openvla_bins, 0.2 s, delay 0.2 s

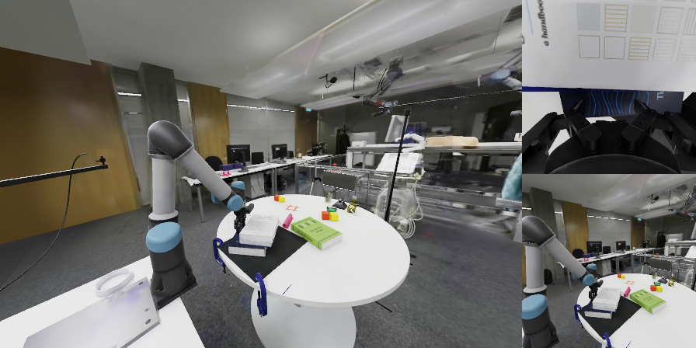R -124 345 969, 4 98 20, -23 20 -95, 85. Camera 590, -5 -98 -20

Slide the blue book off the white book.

133 127 127 128 128 126 255
